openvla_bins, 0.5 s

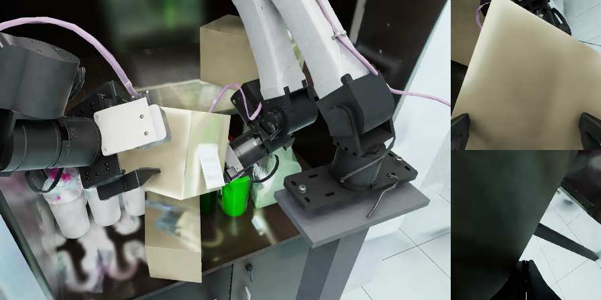R -60 59 636, -86 51 -10, -2 15 99, 0. L -115 -12 507, 53 -2 85, 28 95 -16, 85. Camera 830, 3 -79 -61

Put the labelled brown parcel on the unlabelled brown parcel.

135 151 129 153 123 113 0 136 164 120 142 90 111 240
